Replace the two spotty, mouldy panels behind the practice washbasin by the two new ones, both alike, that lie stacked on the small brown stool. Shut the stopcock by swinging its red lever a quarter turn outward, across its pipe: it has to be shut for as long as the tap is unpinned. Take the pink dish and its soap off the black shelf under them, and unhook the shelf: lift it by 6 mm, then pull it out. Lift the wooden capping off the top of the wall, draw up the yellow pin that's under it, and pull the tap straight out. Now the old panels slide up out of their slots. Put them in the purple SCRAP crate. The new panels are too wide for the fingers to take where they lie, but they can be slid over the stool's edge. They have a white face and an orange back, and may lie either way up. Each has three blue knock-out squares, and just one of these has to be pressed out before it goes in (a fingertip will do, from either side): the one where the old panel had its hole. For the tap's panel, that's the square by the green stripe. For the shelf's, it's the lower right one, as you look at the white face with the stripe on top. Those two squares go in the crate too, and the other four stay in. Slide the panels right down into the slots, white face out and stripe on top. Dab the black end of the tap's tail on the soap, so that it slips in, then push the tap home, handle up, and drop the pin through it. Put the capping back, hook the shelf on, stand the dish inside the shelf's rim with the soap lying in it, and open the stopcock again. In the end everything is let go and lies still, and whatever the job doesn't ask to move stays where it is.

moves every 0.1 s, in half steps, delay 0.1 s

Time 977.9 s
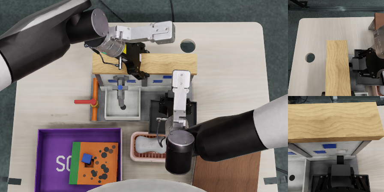C576 R521748312504574567600500494038e579651278 L501727328549587500500500400055e417636280

R504498506
hold
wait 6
R500498508500494500490
R501498518500490500490
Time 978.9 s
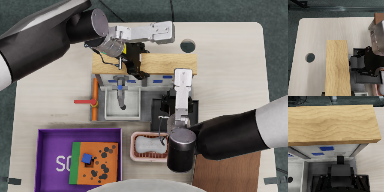C576 R521748313504574567600499495038e580650278 L501727328549587500500500400055e417636280

R505498520502494500490
R505498516
R503500512
R502500510
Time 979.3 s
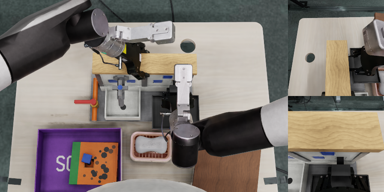C576 R521748316501573568600499499038e582649278 L501727328549587500500500400055e417636280

R500500510
R498498510
R499498512
R499500516e508508496
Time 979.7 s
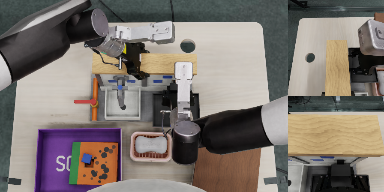C576 R521748317501574568600499499038e582649278 L501727328549587500500500400055e417636280

R501500516e508510494
R501502514
R500504508
R500504502
